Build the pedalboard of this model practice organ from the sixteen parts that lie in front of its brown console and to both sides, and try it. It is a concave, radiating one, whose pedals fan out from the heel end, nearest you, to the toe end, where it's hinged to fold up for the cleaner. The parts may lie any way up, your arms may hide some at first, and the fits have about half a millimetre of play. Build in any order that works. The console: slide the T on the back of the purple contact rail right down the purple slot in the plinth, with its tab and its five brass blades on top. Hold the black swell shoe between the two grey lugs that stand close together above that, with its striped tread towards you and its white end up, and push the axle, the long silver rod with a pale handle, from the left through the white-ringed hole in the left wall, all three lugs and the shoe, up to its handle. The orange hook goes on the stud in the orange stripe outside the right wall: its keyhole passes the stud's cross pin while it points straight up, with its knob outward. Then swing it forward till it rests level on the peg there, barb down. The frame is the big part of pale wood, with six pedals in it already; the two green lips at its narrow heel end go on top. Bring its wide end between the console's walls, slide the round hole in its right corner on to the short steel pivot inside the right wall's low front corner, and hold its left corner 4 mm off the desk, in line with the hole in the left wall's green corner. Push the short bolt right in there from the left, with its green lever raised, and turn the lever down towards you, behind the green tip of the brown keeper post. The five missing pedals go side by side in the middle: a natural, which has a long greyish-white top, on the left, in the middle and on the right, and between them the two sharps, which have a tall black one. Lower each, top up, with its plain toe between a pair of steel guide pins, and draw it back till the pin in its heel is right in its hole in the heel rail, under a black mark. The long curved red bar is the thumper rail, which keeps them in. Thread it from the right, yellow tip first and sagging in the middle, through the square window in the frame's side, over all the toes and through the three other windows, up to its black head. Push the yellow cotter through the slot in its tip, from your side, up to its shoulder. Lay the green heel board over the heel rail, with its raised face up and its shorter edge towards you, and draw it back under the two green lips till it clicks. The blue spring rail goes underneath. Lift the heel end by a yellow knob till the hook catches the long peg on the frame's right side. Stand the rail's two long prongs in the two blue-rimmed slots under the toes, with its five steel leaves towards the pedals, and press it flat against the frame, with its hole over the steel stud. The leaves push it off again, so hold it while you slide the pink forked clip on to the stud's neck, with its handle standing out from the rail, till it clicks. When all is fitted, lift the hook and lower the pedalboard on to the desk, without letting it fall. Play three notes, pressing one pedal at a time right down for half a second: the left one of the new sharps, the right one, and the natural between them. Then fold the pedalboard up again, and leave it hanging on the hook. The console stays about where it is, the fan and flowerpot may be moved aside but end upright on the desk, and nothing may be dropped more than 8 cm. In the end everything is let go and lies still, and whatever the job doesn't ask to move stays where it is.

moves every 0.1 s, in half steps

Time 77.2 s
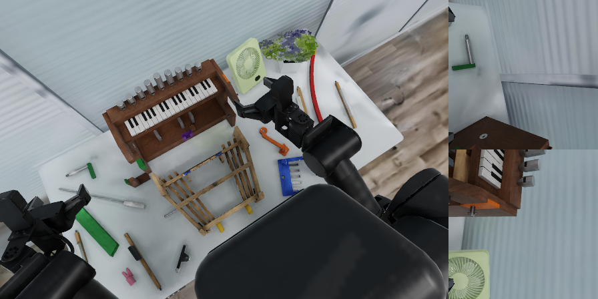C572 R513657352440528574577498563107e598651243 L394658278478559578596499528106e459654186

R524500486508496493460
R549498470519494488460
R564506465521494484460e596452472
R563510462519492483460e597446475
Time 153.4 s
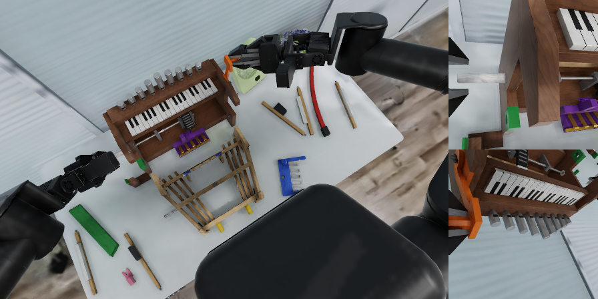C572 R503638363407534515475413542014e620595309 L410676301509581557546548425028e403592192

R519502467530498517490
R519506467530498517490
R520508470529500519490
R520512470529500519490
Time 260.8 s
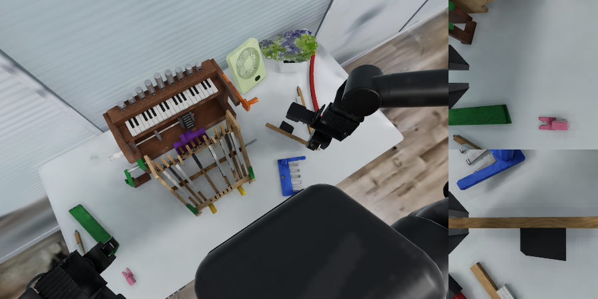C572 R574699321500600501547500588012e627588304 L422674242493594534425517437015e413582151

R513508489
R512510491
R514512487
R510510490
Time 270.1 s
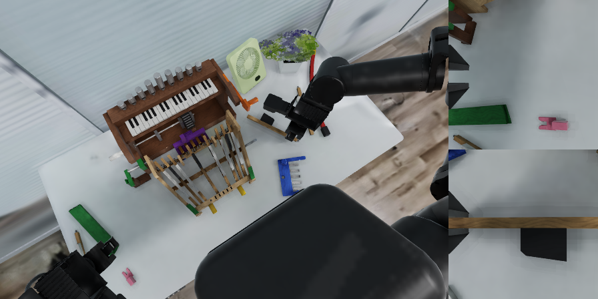C572 R557705331499600500548500588012e612593315 L422674242493594534425517437015e413582151

R500516500
R501516498
R501516498
R501516498
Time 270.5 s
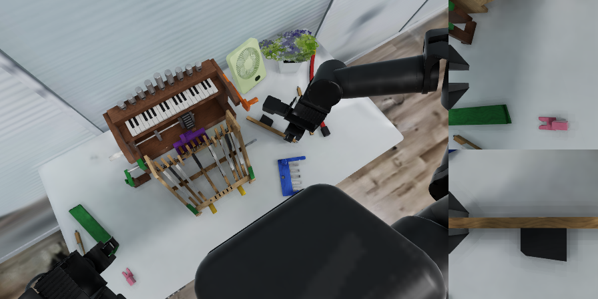C572 R557708331499600500548500588012e611594316 L422674242493594534425517437015e413582151

R501510498
R501504498
hold
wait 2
R500500500500500500518
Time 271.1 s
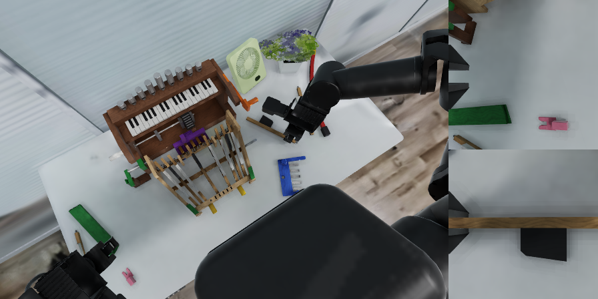C572 R557708331500600500548500588013e610594316 L422674242493594534425517437015e413582151

R500500500500500500518
R500500500500500500514
hold
hold
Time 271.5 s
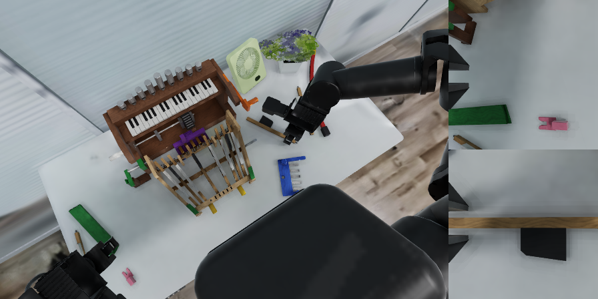C572 R557708331500600500548500588028e611594315 L422674242493594534425517437015e413582151

hold
R500466500500500500492
R500430500500500500492
R497412505502500501495
R496412507
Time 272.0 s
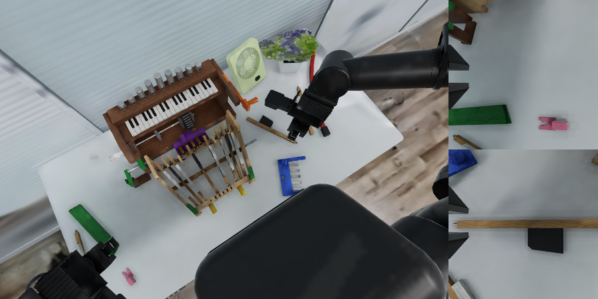C572 R558696330501600499548500588021e614590314 L422674242493594534425517437015e413582151

R496456507
R495496509
R500514500
R501516498
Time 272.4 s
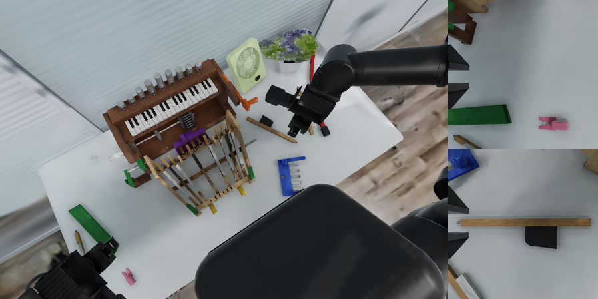C572 R557694331500600500548500588021e615589314 L422674242493594534425517437015e413582151

R500514500
R500514500
R500512500
R501506498
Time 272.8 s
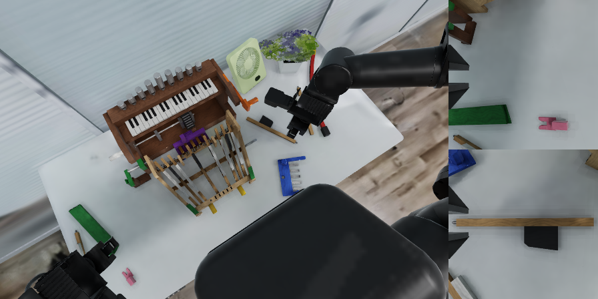C572 R557696331500600500548500588021e614590314 L422674242493594534425517437015e413582151

hold
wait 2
R501520498
R501538498
R503532495
